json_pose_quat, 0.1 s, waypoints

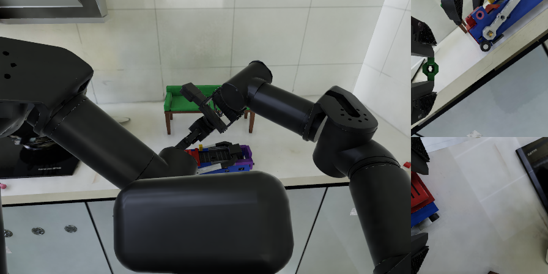R 611 54 57, 20 61 -77, 85 -50 -18, 82. L 455 134 67, 85 11 -51, -47 59 -66, 35. Camera -67 20 562, 83 -7 -55, -8 -100 0
{"right": {"position": [0.611, 0.054, 0.057], "rotation": [0.237, -0.830, -0.442, -0.244], "gripper": 0.082}, "left": {"position": [0.455, 0.134, 0.067], "rotation": [0.462, -0.415, 0.763, -0.180], "gripper": 0.035}}

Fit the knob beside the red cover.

{"right": {"rotation": [0.235, -0.830, -0.444, -0.244]}, "left": {"position": [0.451, 0.094, 0.057], "rotation": [0.483, -0.307, 0.805, -0.154], "gripper": 0.000}}
